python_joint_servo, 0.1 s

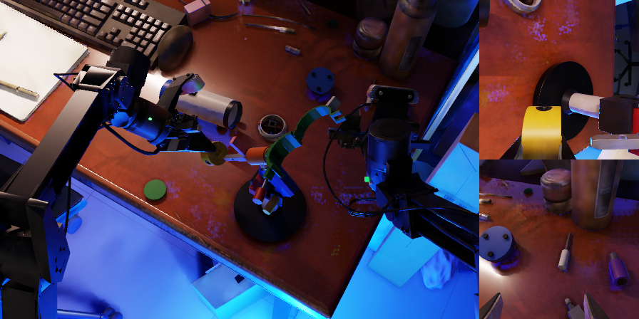R joints 16 108 60 25 18 12, 522 -210 96, 91 -6 -40, -10 -99 -8, 57. L joints -11 129 116 -64 47 6, 446 87 110, -2 -73 -68, -37 -63 69, 24. Camera 2 -4 879, 48 4 -88, 2 -100 -3
right.servo_j([0.283, 1.892, 1.053, 0.434, 0.317, 0.216])
right.gripper.move(0.057)
left.servo_j([-0.192, 2.253, 2.018, -1.119, 0.814, 0.108])
left.gripper.move(0.024)

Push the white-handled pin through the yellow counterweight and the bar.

right.servo_j([0.284, 2.018, 1.233, 0.231, 0.393, 0.284])
right.gripper.move(0.058)
left.servo_j([-0.206, 2.252, 2.021, -1.164, 0.812, 0.091])
left.gripper.move(0.000)
